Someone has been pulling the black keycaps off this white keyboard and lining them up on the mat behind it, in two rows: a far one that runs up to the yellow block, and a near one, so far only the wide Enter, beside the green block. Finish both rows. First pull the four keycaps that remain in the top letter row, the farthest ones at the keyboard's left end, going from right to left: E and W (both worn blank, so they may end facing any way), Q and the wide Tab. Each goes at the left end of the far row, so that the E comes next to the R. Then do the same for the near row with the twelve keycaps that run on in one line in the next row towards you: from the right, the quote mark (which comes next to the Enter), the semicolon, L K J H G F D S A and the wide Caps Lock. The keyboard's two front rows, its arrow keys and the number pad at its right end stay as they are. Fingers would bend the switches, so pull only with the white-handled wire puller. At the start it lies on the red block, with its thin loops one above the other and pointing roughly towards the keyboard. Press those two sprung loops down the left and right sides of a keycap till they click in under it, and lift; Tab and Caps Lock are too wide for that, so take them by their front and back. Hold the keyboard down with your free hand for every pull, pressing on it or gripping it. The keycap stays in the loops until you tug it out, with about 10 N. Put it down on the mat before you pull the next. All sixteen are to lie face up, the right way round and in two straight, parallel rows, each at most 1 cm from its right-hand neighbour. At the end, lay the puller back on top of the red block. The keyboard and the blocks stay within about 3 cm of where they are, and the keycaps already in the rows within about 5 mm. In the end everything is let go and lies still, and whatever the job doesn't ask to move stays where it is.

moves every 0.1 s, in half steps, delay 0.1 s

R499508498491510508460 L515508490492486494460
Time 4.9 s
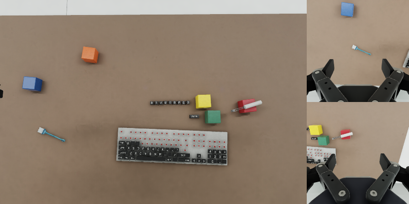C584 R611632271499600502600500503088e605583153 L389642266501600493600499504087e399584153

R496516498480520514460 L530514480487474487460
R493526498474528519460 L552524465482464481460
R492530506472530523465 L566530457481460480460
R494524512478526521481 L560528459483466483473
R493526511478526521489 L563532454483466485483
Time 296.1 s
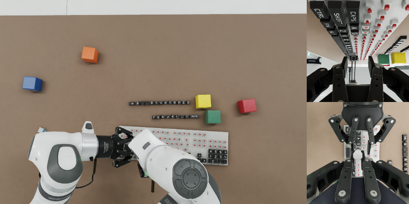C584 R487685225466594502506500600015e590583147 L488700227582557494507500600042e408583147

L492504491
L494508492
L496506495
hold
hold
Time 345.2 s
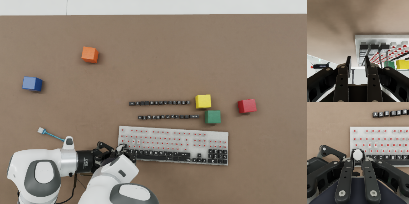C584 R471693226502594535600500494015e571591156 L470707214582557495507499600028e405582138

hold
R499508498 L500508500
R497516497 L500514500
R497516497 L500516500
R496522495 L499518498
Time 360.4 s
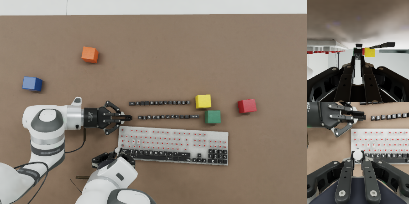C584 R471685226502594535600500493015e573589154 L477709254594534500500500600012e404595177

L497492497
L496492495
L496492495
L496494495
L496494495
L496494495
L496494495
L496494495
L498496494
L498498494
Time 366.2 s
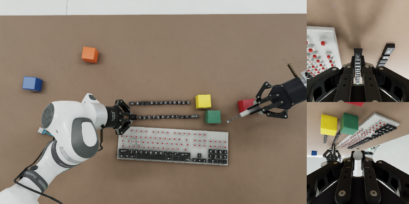C584 R585685259424554464542498409015e609596181 L481713254559581502499499600012e413589165

R548562540492522532490 L509512498
R538560537494522531490 L509512498
R528556534496520527490 L508512501
R521548529498518523490 L507512502
R513532525500512518490 L504510505
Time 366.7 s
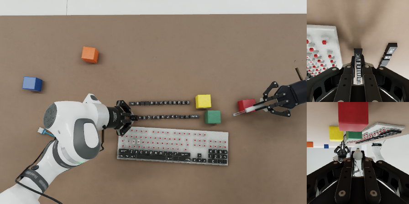C584 R592694262414541471531498405015e614603189 L482713254558582501500499600012e413589165

R506526523502508512490 L501508507
R503524523502506509490 L499506508
R502524522504504507490 L499502506
R501526520504504507490
R501526520504504507490
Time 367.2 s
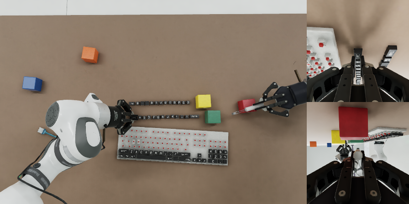C584 R594698263411537472529497404015e616607192 L482715254557582501500500600012e414590166

R501522520504504507490 L500500497
R502516522505506506490 L500504497
R502512522505506506490 L499508498
R501510520505506506490 L499510498
R501510520505506506490 L499510498
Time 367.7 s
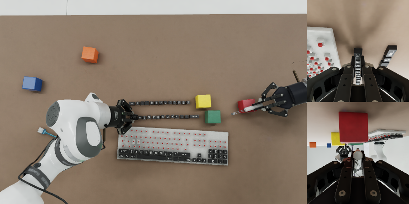C584 R594700263411537472529497404015e616608193 L483715255557582501500500600012e414590167

R501510520505506506490 L499510498
R501512517504504505490 L499510498
R503512513 L499510498
R500508510 L499510498
R499504506 L499510498
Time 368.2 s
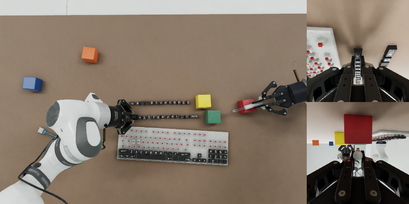C584 R594701265410535475527500404015e617609194 L483715255557582501500500600012e414590167

L499510498
L499510498
R499496498 L499510498
R500498497 L499510498
R499498496 L499510498
R499498496 L499510498
R499498496 L499510498
R499498496 L499510498
R499498496 L499510498
R499498496 L499510498
R499508496 L499504498
R499516496 L496498498
R499522496 L496496498499500498516
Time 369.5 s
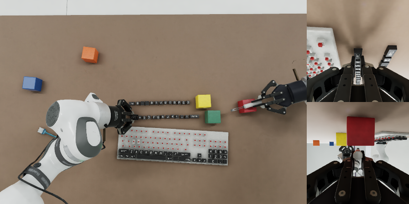C584 R594702266410535475527500404015e617610195 L483715255557582501500500600012e414590167

R497524497 L496494498499500498516
R497520497 L496490498499500498516
R497518497 L497486497500500500507
R499514498501498502526 L500468500
R499514498501498502526 L502454499
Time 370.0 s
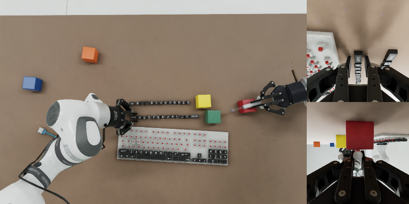C584 R594703266410536475526500403015e617610195 L482716254557582500499500600028e414591167

R500512500501498502526 L499432498501500486500
R500512500501498502516 L493412495500500472500
R503488500 L467390491500500459500
R504462502 L440374490503502453500
R514436504 L429386488503502456500
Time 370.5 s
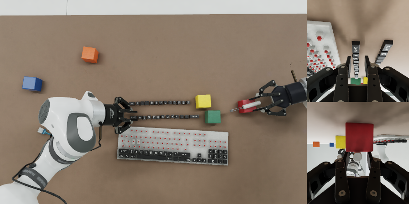C584 R594704265410535475527500404041e617610195 L481710256566575500498502600028e412590166

R521418506 L436408482504500463500
R527414504 L454430475504500471500
R528420503 L472444472505500475500
R522440498 L484452471505502481500
R520452496493500498500 L491456474504502486500
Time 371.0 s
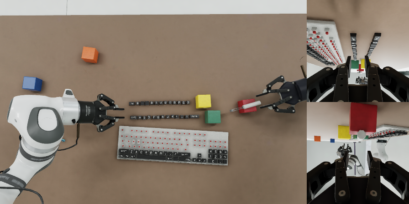C584 R596694268409535476527503404041e618608193 L471700257579562500498502600028e406588163

R518462493493500498500 L495458475504502489500
R518466493493498498500 L498458478505500491500
R519466495493498498500 L498458478505500491500
R519464495493498498500 L496460480506500492500
R521466494495498497500 L495464481505500493500
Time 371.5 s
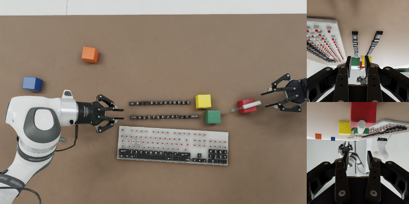C584 R599689268409534476526503404041e619607192 L471699256581559499499502600028e406587162

R521466494495498497500 L496468485
R518470493495498497500 L498478491
R514476491495498497500 L502488496
R510480490495498497500 L503498500
R508482488493498498500 L504506505
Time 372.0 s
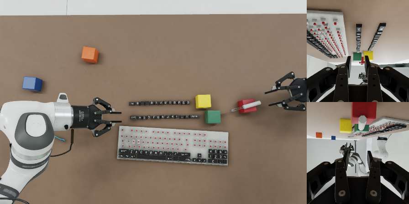C584 R600687269409534477526503403041e620607192 L470694254582557501499500600028e405586158

R508482488493498498500 L502508506
R508482488495498497500 L501508507
R508486491495498497500 L501508507
R505488493 L501508507
R502492496 L501508507
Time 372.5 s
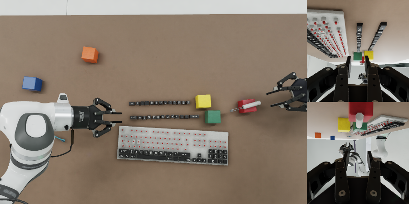C584 R601685268410534475527500404041e620607191 L470694253582557501499500600028e405586158

R502498499 L502508506
L502506506
L502504509
L502500509
L502498509
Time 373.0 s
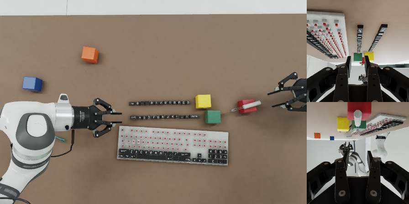C584 R601684268410535475527500404041e620606191 L470695253582557500499501600028e405586158

L502498509
L501498504
hold
hold
hold
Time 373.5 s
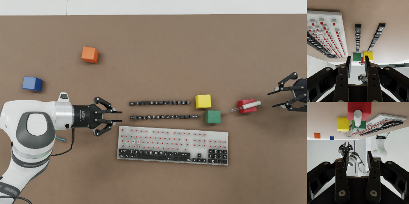C584 R601685268410535475527500404041e620606191 L470695254582557501499500600028e405586159

hold
hold
hold
hold
hold
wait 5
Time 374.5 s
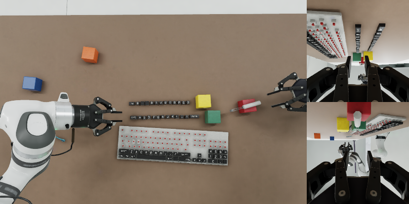C584 R601685268410535475527499404041e620607191 L470695254582557501499500600028e405586159

hold
hold
hold
hold
hold
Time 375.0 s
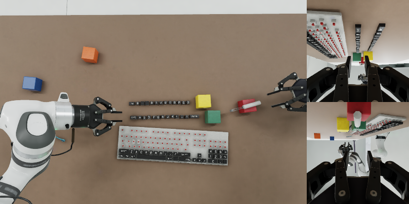C584 R601685268410535475527499404041e620607191 L470695254582557501499500600028e405586159

done
